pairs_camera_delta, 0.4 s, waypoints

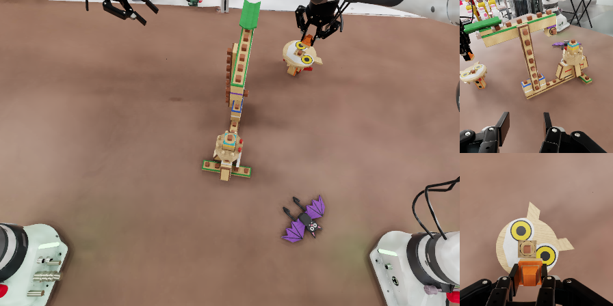R 255 -370 812, -2 34 94, 86 48 -15, 31. L -227 -385 696, 73 59 36, -57 80 -16, 46. Camera 790, 3 -37 -93

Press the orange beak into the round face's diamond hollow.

R: position x=-5 y=-3 z=+45 rotation rx=-1.7 ry=+0.3 rz=+2.5 grip=-31 | L: position x=+0 y=+0 z=+0 grip=+1
